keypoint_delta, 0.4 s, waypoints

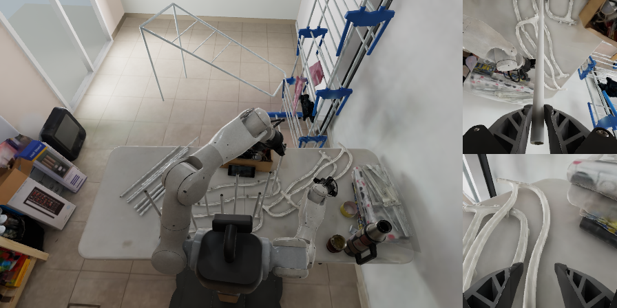R 590 1304 679, 59 55 59, 70 0 -71, 36. L 232 850 610, 56 80 19, -34 2 94, 12. Camera 1379, 1 83 56, 100 -1 0

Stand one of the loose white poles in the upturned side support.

R500500500497500503503500497 L507502494502502489493503510
